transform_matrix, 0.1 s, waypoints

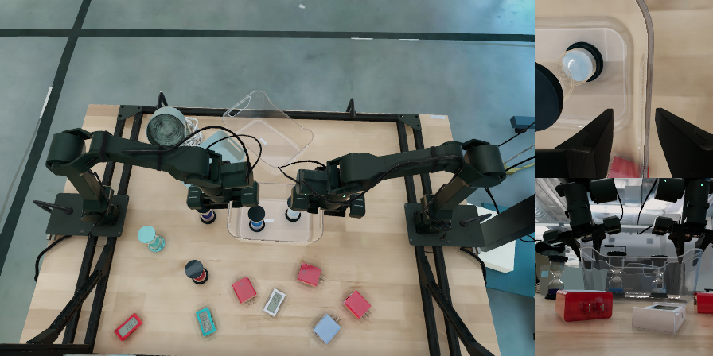R -2 -143 100, -1 15 -99, -4 -99 -15, 29. L 11 95 96, 0 -25 -97, 1 97 -25, 30. Camera -331 2 1014, 42 0 -91, 2 -100 1
right matrix: 0.999 -0.042 -0.009 -0.002 -0.040 -0.987 0.153 -0.143 -0.015 -0.152 -0.988 0.100; gripper: 0.029
left matrix: -1.000 0.011 -0.001 0.011 0.011 0.968 -0.250 0.095 -0.001 -0.250 -0.968 0.096; gripper: 0.030

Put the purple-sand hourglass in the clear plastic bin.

right matrix: 0.999 -0.042 -0.009 -0.002 -0.040 -0.987 0.153 -0.143 -0.015 -0.152 -0.988 0.130; gripper: 0.030
left matrix: -1.000 0.013 -0.002 0.011 0.013 0.972 -0.233 0.094 -0.001 -0.233 -0.973 0.117
